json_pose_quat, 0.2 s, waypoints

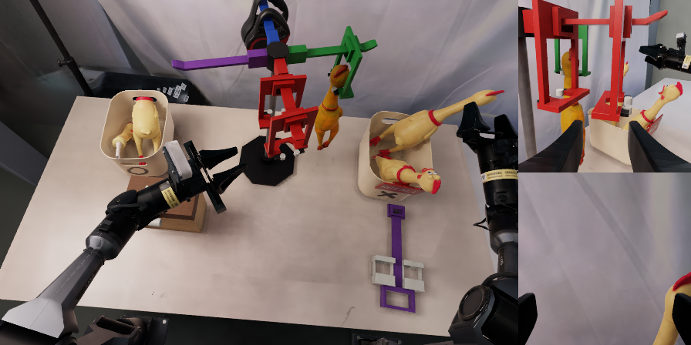R 499 -459 375, 99 4 15, 9 -91 -41, 99. L 342 71 361, 54 -84 6, -84 -54 1, 35. Camera 53 10 902, 44 2 -90, 9 -100 2
{"right": {"position": [0.499, -0.459, 0.375], "rotation": [0.173, -0.641, 0.126, -0.737], "gripper": 0.099}, "left": {"position": [0.342, 0.071, 0.361], "rotation": [0.350, 0.602, -0.326, 0.639], "gripper": 0.035}}

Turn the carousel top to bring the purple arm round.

{"right": {"position": [0.481, -0.439, 0.389], "rotation": [0.160, -0.635, 0.103, -0.748]}, "left": {"position": [0.339, 0.080, 0.351], "rotation": [0.318, 0.626, -0.305, 0.644], "gripper": 0.036}}
